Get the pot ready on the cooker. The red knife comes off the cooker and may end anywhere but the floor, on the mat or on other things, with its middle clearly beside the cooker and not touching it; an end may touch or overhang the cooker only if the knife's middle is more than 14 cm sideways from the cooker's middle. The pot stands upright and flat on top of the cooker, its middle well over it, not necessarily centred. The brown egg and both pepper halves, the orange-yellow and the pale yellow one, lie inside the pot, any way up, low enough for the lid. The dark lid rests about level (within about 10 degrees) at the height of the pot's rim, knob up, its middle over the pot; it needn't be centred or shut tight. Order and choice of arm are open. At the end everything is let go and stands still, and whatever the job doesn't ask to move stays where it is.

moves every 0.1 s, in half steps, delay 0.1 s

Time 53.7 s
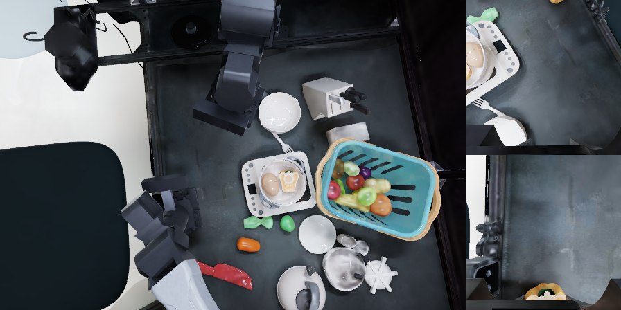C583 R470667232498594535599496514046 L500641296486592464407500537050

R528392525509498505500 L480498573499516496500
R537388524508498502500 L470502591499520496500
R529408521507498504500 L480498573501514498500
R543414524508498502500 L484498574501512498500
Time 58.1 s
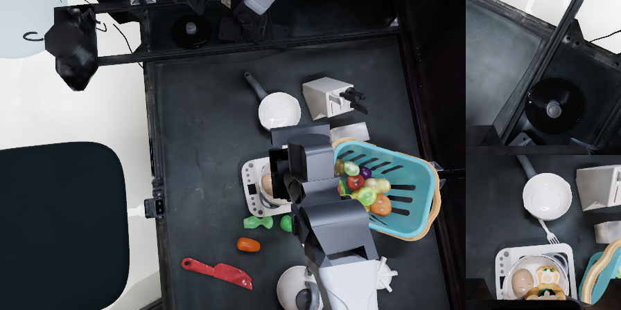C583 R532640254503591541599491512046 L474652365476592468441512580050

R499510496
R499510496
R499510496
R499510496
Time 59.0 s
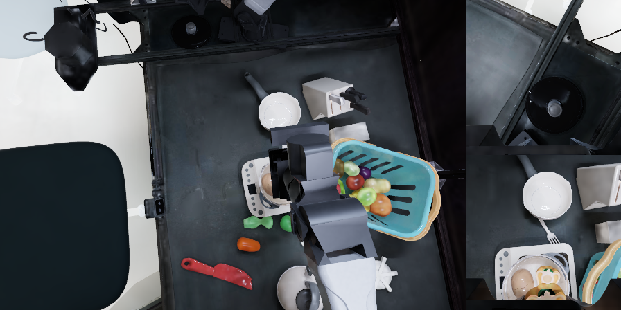C583 R532641254503591541599491512046 L474652365476592468441512580050

R501502496
R501502496
R501502496
R501508496 L496510499
R501512496 L493522496
R503530497 L485550489
R503544497 L476576482
R501532502 L482572484
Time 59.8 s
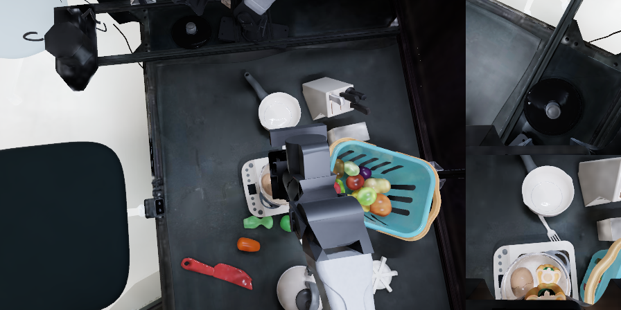C583 R532644252504593537599491512046 L474654364475592468441512580050

R502524513510500503500 L479566487
R503520524516500503500 L473560492
R504522522516500503500 L474556490
R506512523516500503500 L481552488
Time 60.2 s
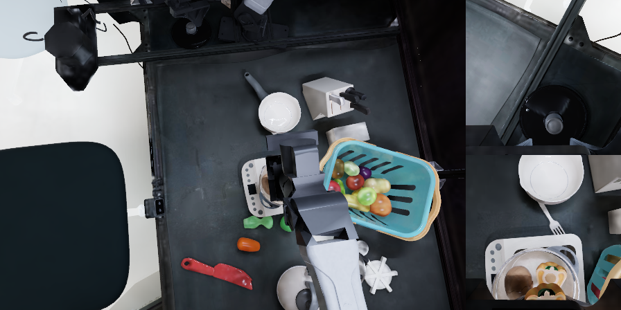C583 R533654250504594533599491512046 L471662362476592468441512580050

R504494528520500504500 L483538493
R504498522516500503500 L490532493
R501500517514500502500 L497528495
R498500514511500503500 L504528495
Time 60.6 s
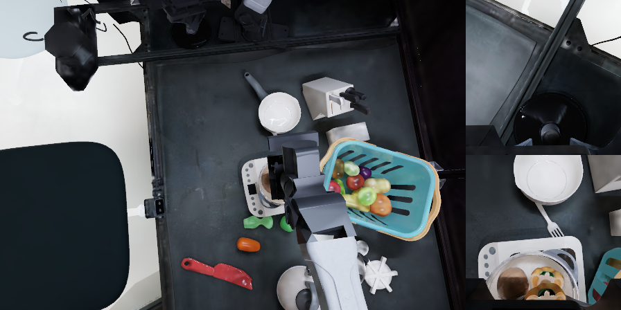C583 R534656251504593535599491512046 L469665362474592469441510580050

R498492514511500503500 L506526494499500496495
R498490512510500503500 L508526494499500496495
R497490511510498503500 L509526492500500494492
R497490511510498503500 L509524492500500494492
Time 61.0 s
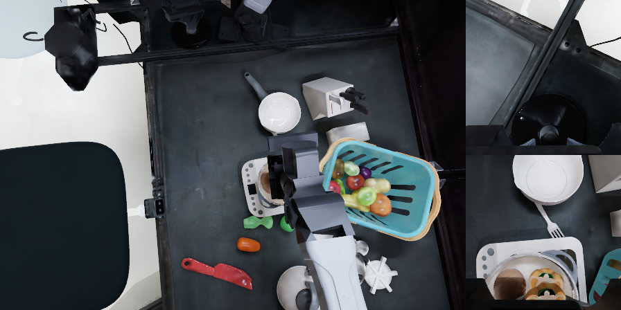C583 R534657252504593536599491512046 L468665362474591469441510580042

R497490511510500503500 L508520494499500496492
R497490511508500502500 L502510499499500498492
R497490510506500502500 L500504500500500500492
R498490506 L498500499500500500492
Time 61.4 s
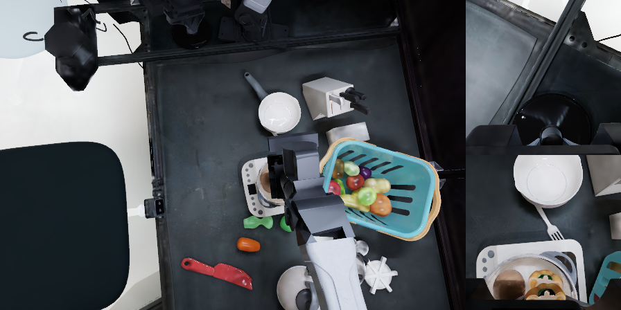C583 R534657253504592538599491512046 L469668361476592470441511580027

R499490502 L501500496498500499492
R501492498 L501500496498500499495
R501492498 L501500496498500499495
R501492498500500500514 L501500498498500499495
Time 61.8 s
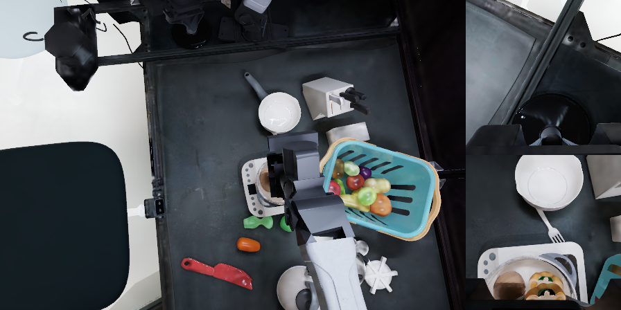C583 R534657253503592539599491512046 L469668361476592470441511580025

R501492498 L501500498498500499506
R501492498
R502494499500500500496
R504494499
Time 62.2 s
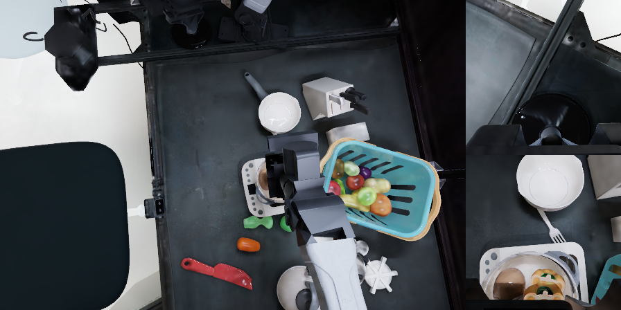C583 R533657253502592539599492512052 L469668361476592470441511580025

R502494499
R502478499
R502462499
R501434496501500502508
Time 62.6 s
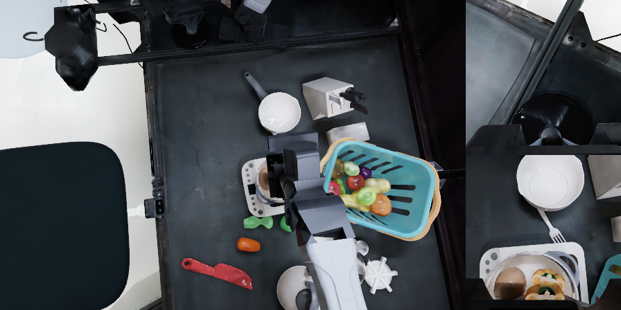C583 R533656253502592539599492512048 L469668361476592470441511580025

R500414492503500505508
R501412484500498506500
R494428452498498506500 L501488496498496499500
R485446426496500505500 L500474494498494499500
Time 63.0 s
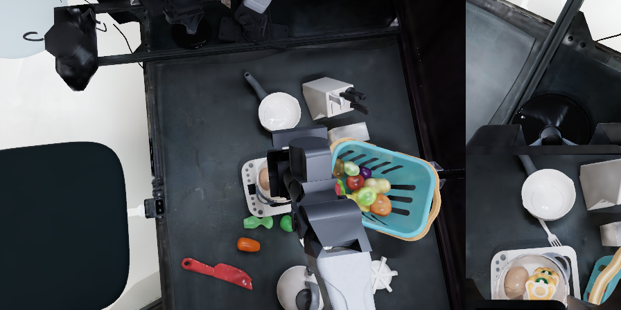C583 R533644255501590543599493512056 L469668361476592470441511580025

R480466408493500504500 L500464492498492499500
R472486400491500503500 L503436484498486499500
R463502403491500503500 L505414476498478501500
R458510404491500503500 L506398473499474502500
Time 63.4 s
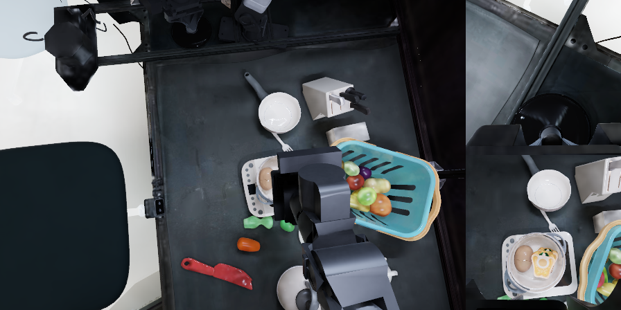C583 R533635245499589546599495512056 L469666361477592469440512579025

R471510439495502503500 L510420480499480502500
R473504446 L524428468499480502500
R472504441 L537434455502478499500
R468506426499504502500 L541422441502474501500
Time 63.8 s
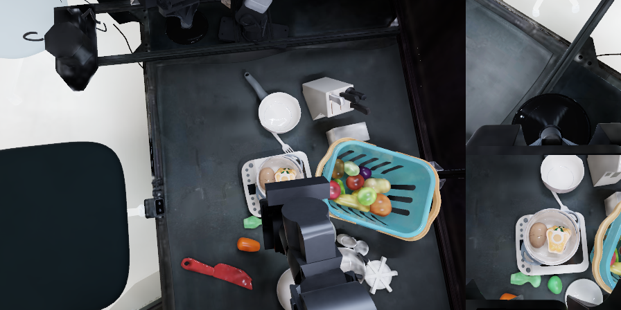C583 R527634231497590542599497513056 L469654356480592466431512572025

R474504448 L529432461503484503500
R475500453 L531446459506492502500
R475504451502508499500 L540460451508492500500
R472510433499508498500 L547460435510488501500
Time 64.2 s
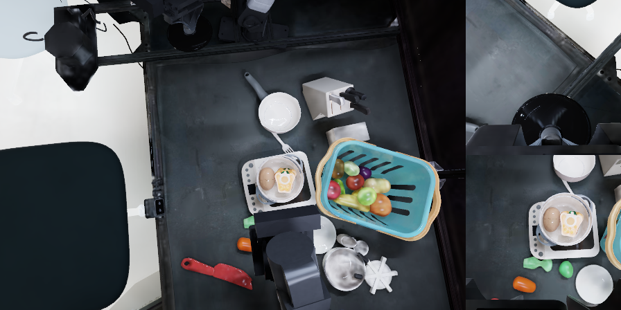C583 R522633220494590543599500514056 L472647346485592464422511562025

R476510449499506498500 L532462457507496504500
R476508449501506498500 L526462462508502509500
R478512443499508498500 L525464458508502509500
R473516431497508495500 L531462440509496511500
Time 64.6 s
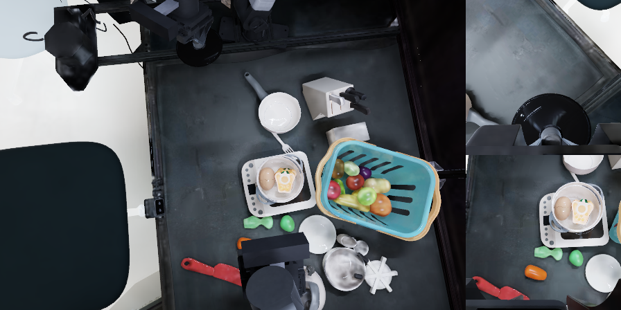C583 R516631213492589544599501515056 L478645337489593464417512555025

R478514449497508495500 L518464455505500512500
R489514461497508495500 L513466456505504512500
R499520468494510494500 L511468451505504512500
R502524467494510492500 L518466432504498514500
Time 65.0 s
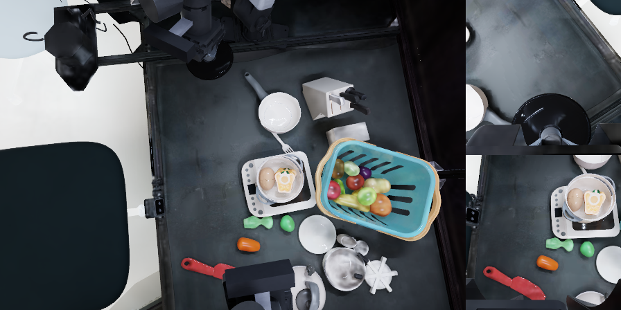C583 R511630204490588546599503515056 L485642327492594467412509547025

R502522471494508492500 L508470446500500513500
R504520478494506492500 L506470445498502514500
R510518486494506492500 L508470438498502514500
R514520490495506490500 L517468422498496514500
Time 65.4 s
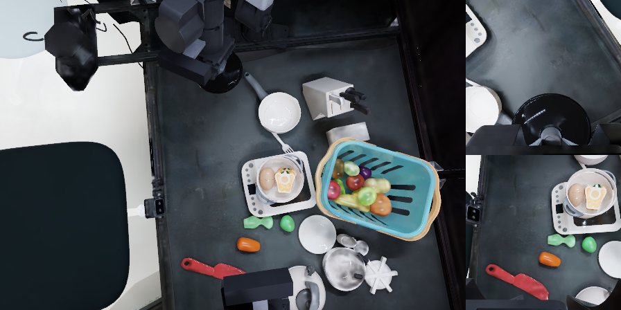C583 R509630202491588546599503513056 L491641318493595470409507542025

R514520490493504489500 L509470436496498513500
R514520490493504489500 L508472438494500513500
R510518488494502492500 L513472435494500513500
R507516492494502494500 L522470419494494513500
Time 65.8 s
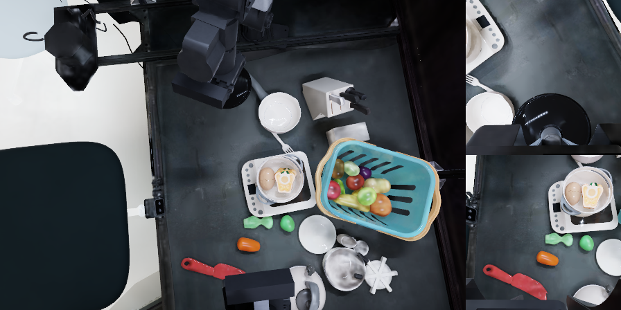C583 R510631201493589546599502512056 L496639308494596471407505536025

R504512495 L516472434492496512500
R500506500 L514472433490498512500
R498504501 L518472432493498510500
R497504503 L529472419493492510500
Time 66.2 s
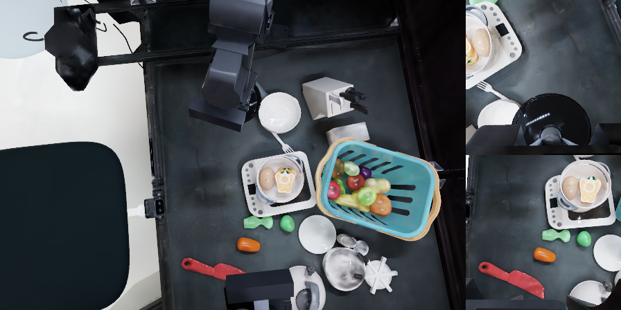C583 R511632200495589544599500511056 L502638299494596472405503530025

R497504503 L522476436493494508500
R497504503 L521478437493496508500
R497502503 L524476434493496510500
L535476421493492510500
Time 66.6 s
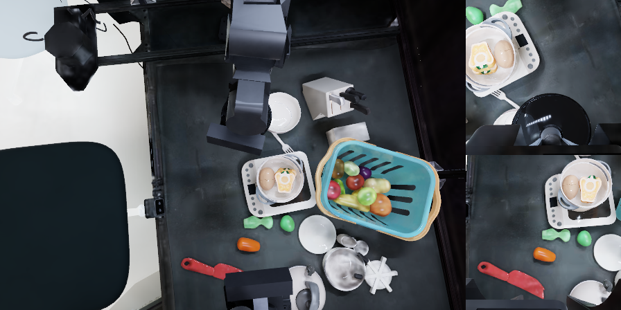C583 R511633200496590544599499511056 L508638289495596472403503524025

L529478440493494508500
L526480443492494506500
L527480439492494506500
L538478424492492506500
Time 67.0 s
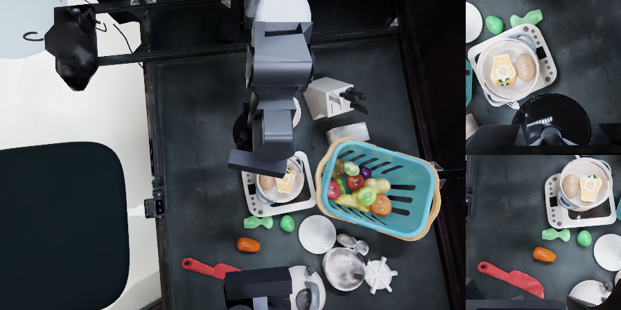C583 R511633200496590544599499511056 L515638279497596471402502518025

L531480440494494506500
L528482450496494507500
L522482456496496507500
L523480453496494507500
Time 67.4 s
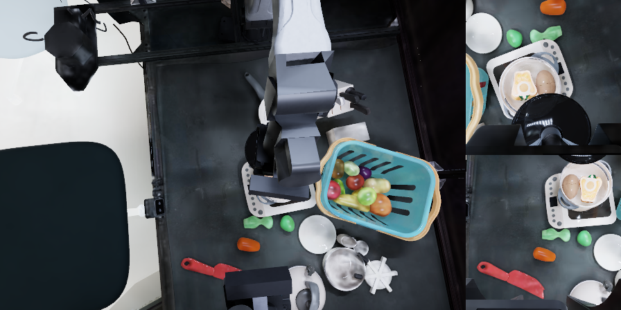C583 R511633200496590543599499511056 L522638269498595469401503513025

R498496501 L522484461498494508500
L514486473500496506500
L507486485502498507500
L501484490502500507500
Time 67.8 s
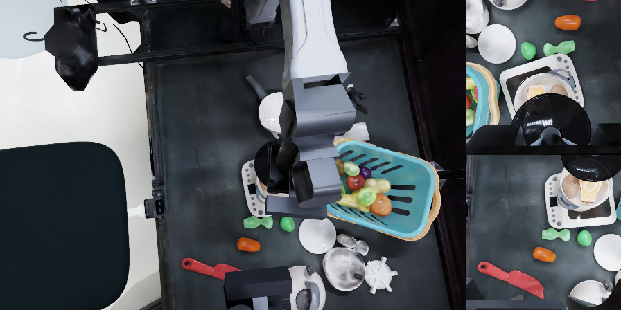C583 R511633200496590543599499511056 L527637262500594467400503508025

L500484492500500506500
L503484490500500506500
L503486490500498506500
L503486489500498506500
